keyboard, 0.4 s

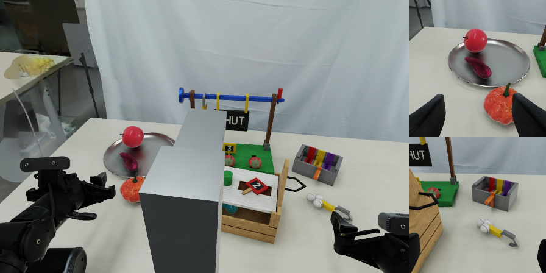R 294 389 299, 5 27 96, 99 7 -7, 100. L -257 389 413, 1 34 94, 100 -3 0, 59. Camera 566, 0 56 83, 100 0 0

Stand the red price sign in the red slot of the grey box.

L> d99 r10 w11 k23 e22 x3
